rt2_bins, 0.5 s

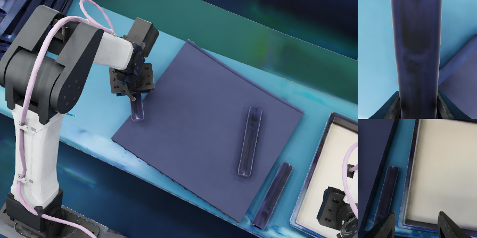R 289 -274 203, 50 8 -86, 14 -99 -1, 41. L 375 248 77, 13 9 -99, 53 -85 -1, 31. Camera 65 -25 959, 30 14 -94, 43 -90 0

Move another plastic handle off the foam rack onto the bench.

0 128 128 128 128 128 128 138 126 168 128 129 127 201 198
